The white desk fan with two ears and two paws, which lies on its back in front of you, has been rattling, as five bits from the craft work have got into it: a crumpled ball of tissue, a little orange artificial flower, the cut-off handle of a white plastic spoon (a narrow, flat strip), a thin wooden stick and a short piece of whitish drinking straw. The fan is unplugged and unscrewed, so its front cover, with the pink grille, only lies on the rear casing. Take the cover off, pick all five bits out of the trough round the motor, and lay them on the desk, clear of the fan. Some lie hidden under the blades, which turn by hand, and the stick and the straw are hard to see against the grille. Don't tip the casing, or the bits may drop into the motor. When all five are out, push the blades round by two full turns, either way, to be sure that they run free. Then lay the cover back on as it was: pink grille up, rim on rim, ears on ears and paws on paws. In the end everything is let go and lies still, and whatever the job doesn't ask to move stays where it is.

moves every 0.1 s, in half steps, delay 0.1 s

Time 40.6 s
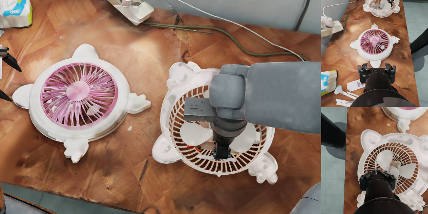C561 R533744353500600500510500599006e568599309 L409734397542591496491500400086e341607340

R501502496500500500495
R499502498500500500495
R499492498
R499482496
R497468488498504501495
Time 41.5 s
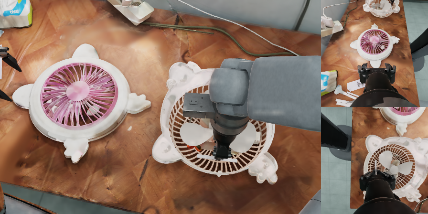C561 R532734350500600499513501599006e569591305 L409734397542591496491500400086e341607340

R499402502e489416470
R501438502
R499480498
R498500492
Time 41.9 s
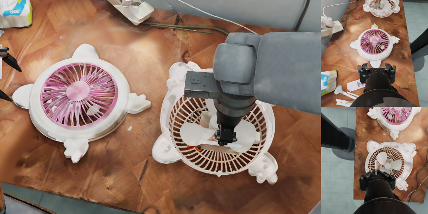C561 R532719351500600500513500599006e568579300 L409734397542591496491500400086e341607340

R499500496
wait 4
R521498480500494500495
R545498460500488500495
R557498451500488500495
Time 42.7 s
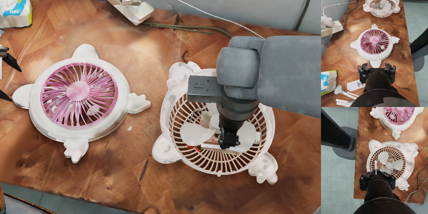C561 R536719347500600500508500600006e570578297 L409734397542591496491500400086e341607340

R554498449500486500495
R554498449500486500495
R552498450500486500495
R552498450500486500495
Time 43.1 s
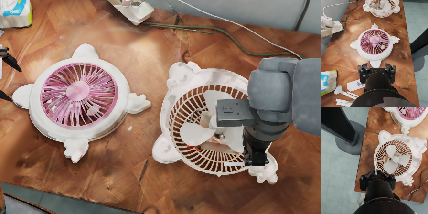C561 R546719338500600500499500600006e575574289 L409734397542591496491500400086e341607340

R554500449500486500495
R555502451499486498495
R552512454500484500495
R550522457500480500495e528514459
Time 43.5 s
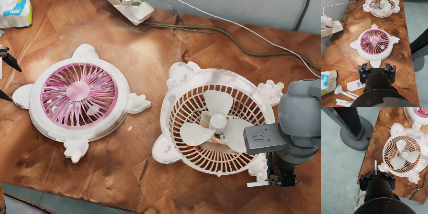C561 R558720328500600500485500599006e580572279 L409734397542591496491500400086e341607340

R548524456500482500495e529518461
R530542467499486502495
R521562478498486501495
R517560485500488500495
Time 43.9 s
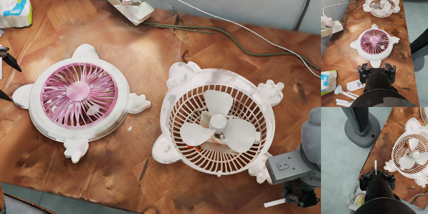C561 R565726322500600500474500596006e583576276 L409734397542591496491500400086e341607340

R508562492500488500495
R504568499500486500495
R500566500498486501495e508556527
R502550501499492498495e509546516
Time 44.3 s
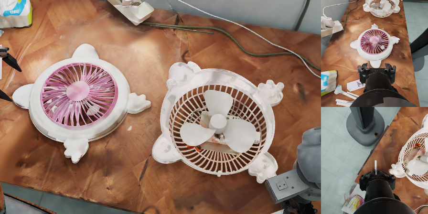C561 R566739320500600500464500593006e584584281 L409734397542591496491500400086e341607340

R501540504
R501522502500500500514
R501508504500500500511
R502500506502500499508
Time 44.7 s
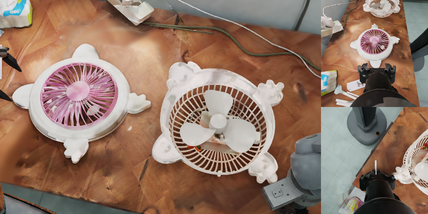C561 R566746320500600500462500593014e585590284 L409734397542591496491500400086e341607340

R501500504
hold
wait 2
R501480502
R501460502
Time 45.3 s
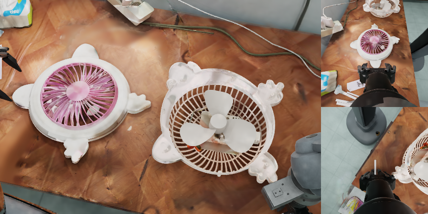C561 R566745320500600500462500593015e585588282 L409734397542591496491500400086e341607340

R501432502
R498414501
R499404502e506446434
R498404501e507452428
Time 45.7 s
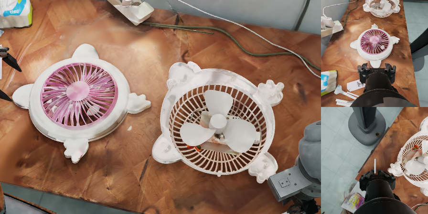C561 R567731320501600500462501593015e585580277 L409734397542591496491500400086e341607340

R495444504
R495480505
hold
hold
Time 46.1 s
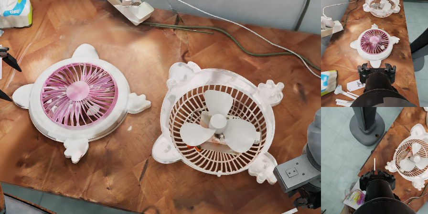C561 R566722321501600500462500593015e585575270 L409734397542591496491500400086e341607340

hold
R481494520498490501500
R462488544498480501500
R455484560502478499500
R456490558502478499500
R455498556500478500500e482514549
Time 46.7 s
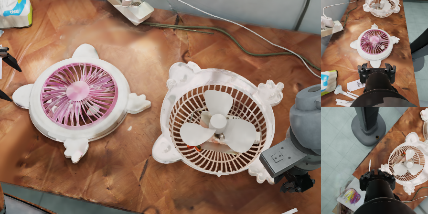C561 R557719330500600500449500586015e582574278 L409734397542591496491500400086e341607340

R456502558500478500500e483518550
R471502537500486500500
R473500537500486500500
R463502548500482500500
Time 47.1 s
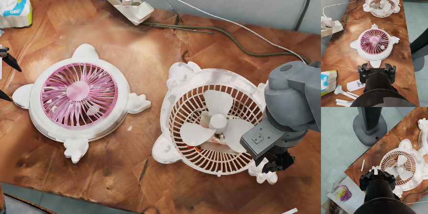C561 R551719338500600500440500580015e578576286 L409734397542591496491500400086e341607340

R455500560502478499500
R473500537502486499500
R475502536499488498500e489518526
R463502548499482498500e482524538
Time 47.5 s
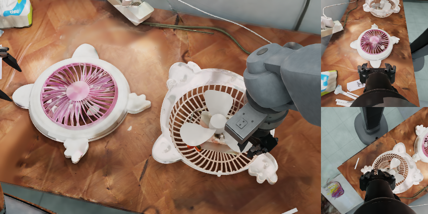C561 R544719346500600500431500572015e573577294 L409734397542591496491500400086e341607340

R449500562502478501500
R471500539500488500500
R473502539500488500500
R463502548500482500500
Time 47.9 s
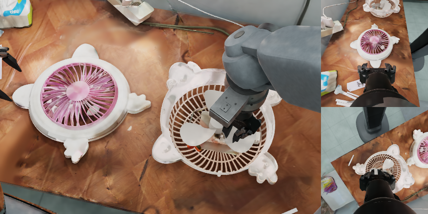C561 R536719355500600500423500563015e569581301 L409734397542591496491500400086e341607340

R452500559502478499500
R473500539502486499500e495530518
R473500539500486500500e500538516
R460504549499484502500
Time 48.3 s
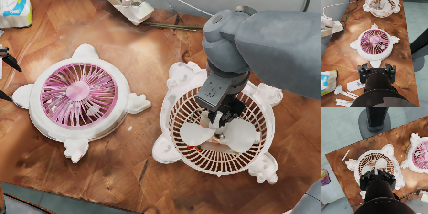C561 R529719364500600500415500553015e564584307 L409734397542591496491500400086e341607340

R447500563502480501500
R471500539502488499500
R476516534500488500500e497550518
R470532540500484500500e494570524
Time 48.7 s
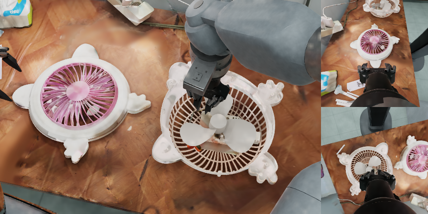C561 R522719372500600500409500542015e560589312 L409734397542591496491500400086e341607340

R459536538501486502500
R477536523500494500500
R493536510e505552505
R501536502e518554497
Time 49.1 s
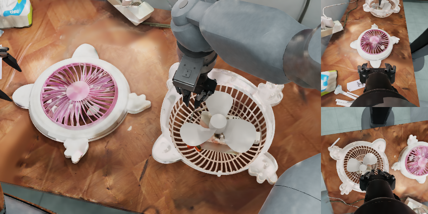C561 R517727378501600500406501534015e558601316 L409734397542591496491500400086e341607340

R496530501
R499522502
R501518504
R499516502e511532495
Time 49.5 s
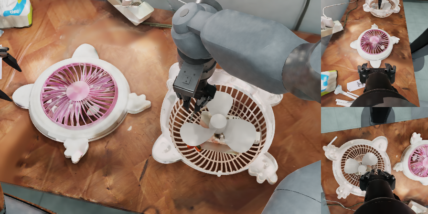C561 R517731378500600500406500535015e560607316 L409734397542591496491500400086e341607340

R499516502e512536492
R496514499
R500512500
R501512502
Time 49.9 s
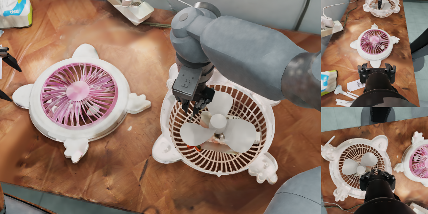C561 R517734378500600500406500535015e561612316 L409734397542591496491500400086e341607340

R501508502e507518496
R501504502e507514496
hold
hold
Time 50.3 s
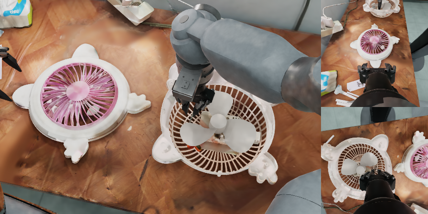C561 R517735378500600500406500535015e561614315 L409734397542591496491500400086e341607340

hold
R503520503500498500500
R507540502500496500500
R504542499
R501532498e503538495
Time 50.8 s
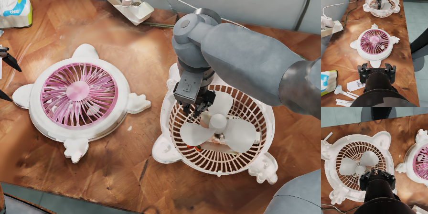C561 R518740379500600500406500534015e561617316 L409734397542591496491500400086e341607340

R498520501e506534492
R495516497
R500508500501500502485
R500504500500500500485
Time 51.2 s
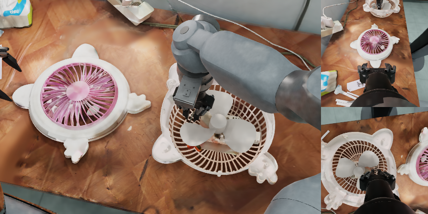C561 R517744379500600500406500533009e561622315 L409734397542591496491500400086e341607340

R501504498500500500492
hold
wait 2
R499492498
R499482498
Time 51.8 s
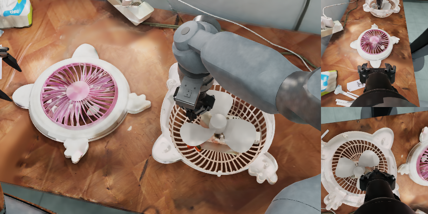C561 R517744379500600500406500533001e561622315 L409734397542591496490500400086e341607340

R487466514500512500500
R476456532500524500500
R481436530502516499500e500496500
R496422516e518488489
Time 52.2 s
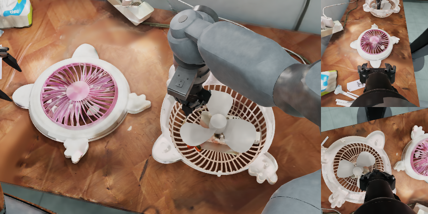C561 R515737381500600499409501542001e560620316 L409734397542591496490500400086e341607340

R498410507
R495402505
R498436507
R499476504
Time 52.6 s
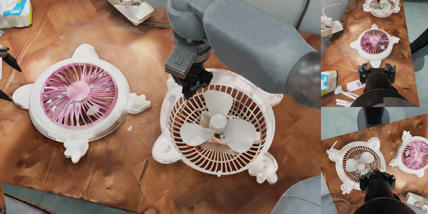C561 R514719383500600500410500544001e563615314 L409734397542591496490500400086e341607340

hold
hold
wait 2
R477498484500502500500
R451498466500506500500
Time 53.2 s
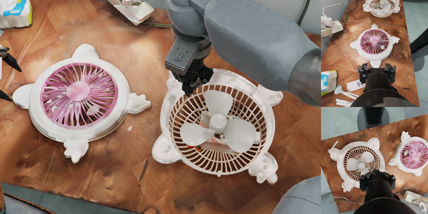C561 R514719382500600500410500544001e564614314 L409734397542591496490500400086e341607340

R438498457501506502500
R436496458501504502500
R438496457500504500500
R436496458500504500500
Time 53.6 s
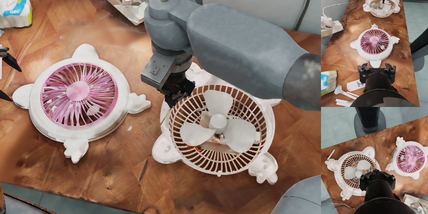C561 R503719374500600500413500549001e563614314 L409734397542591496490500400086e341607340

R436498456500506500500
R438500455500506500500
R438502455501506502500
R440512457501506502500
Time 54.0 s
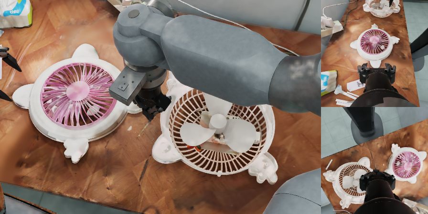C561 R492719365500600500416500554001e560614316 L409734397542591496490500400086e341607340

R440522457498508501500
R443526460498508501500
R459544472500506500500
R474562480500506500500
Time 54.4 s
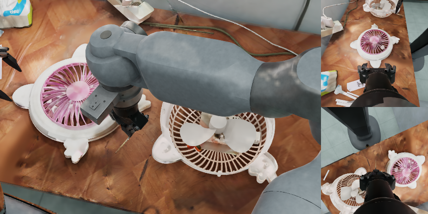C561 R481723357500600500420500560001e556618319 L409734397542591496490500400086e341607340

R483560484498506501500
R492562494500506500500
R497568503500508500500
R499566498500508500500e493560491
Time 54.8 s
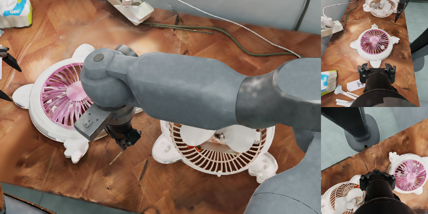C561 R478736355500600500422500563001e552626320 L409734397542591496490500400086e341607340

R501550502e497554488
R497540497
R499520502500502500516
R501506502500500500516
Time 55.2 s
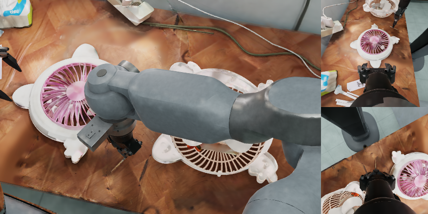C561 R478745355500600500424500565002e551634318 L409734397542591496490500400086e341607340

R499500504500500500512
R499500504
hold
hold
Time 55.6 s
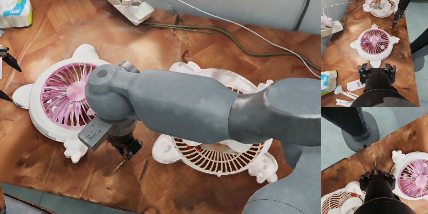C561 R478746355500600500424500565015e551634318 L409734397542591496490500400086e341607340

hold
R499480502
R500460500
R499430502e520476497
R501412502e522466496
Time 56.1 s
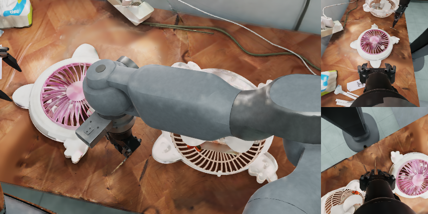C561 R478740355500600499424501565015e552632319 L409734397542591496490500400086e341607340

R497404505
R499404504
R499442504
R499480504
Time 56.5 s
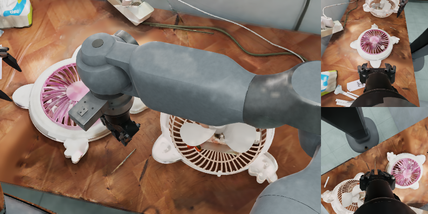C561 R477722356500600500424500565015e555625318 L409734397542591496490500400086e341607340

R503500497
hold
hold
hold
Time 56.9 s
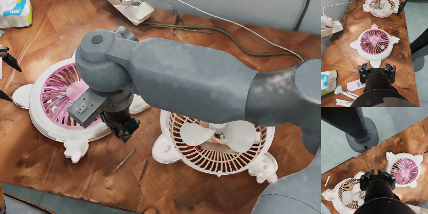C561 R478722355500600500424500565015e556623318 L409734397542591496490500400086e341607340

hold
R525494516500506500500
R548488532500514500500
R560482545502518499500
R560488545502518499500e523468487
R562496543500518500500e520468488
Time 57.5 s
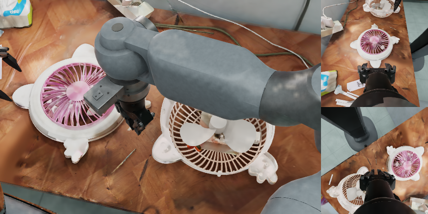C561 R488720361500600499432500573015e560621315 L409734397542591496490500400086e341607340

R567498548502518499500
R565500546502518499500
R564500544500518500500
R562498545500518500500
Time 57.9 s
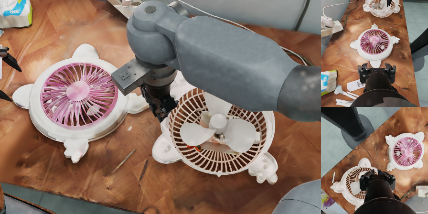C561 R499720368500600500440500580015e564618313 L409734397542591496490500400086e341607340

R563498547502518499500e509482493
R562498545502518499500e507482496
R567498546502518499500
R556524538500514500500
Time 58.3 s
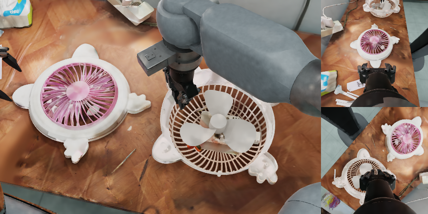C561 R511719376500600500450500587015e566617312 L409734397542591496490500400086e341607340

R545548533500512500500
R528548517500508500500
R524544518
R526548526
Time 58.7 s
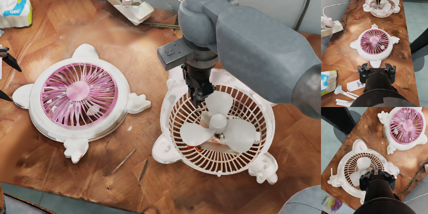C561 R520728382500600500456500590015e565621312 L409734397542591496490500400086e341607340

R548534530
R563512532
R547498526
R546498514
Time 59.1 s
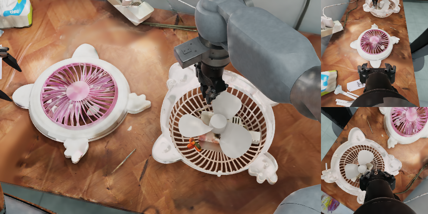C561 R528732387499600500456500590015e564624312 L409734397542591496490500400086e341607340

R546500508
R541500507
R505504505
R480508502
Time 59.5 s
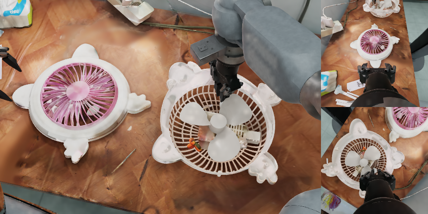C561 R535732388500600500457500590015e566624311 L409734397542591496490500400086e341607340

R473510499
R483508499
R485506500
R486506502
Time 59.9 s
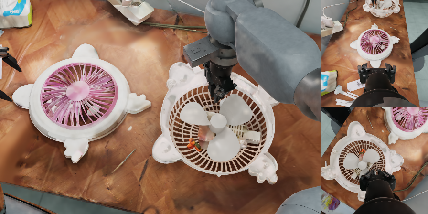C561 R532734388500600500457500590015e564624312 L409734397542591496490500400086e341607340

R484508500
R485508500
R487506499
R485506500
